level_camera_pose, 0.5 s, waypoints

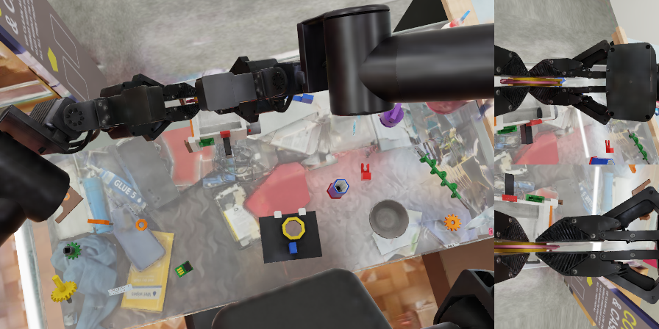R -56 817 289, -54 82 18, -17 -31 93, 12. L -92 791 273, 64 68 35, 17 32 -93, 10. Camera 961, 0 98 20, 100 0 0
R486704322446582518483469593012 L477698318564568535517532407010

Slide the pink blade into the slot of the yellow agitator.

R486704322446582518483469594000 L471698317564568536517533407011
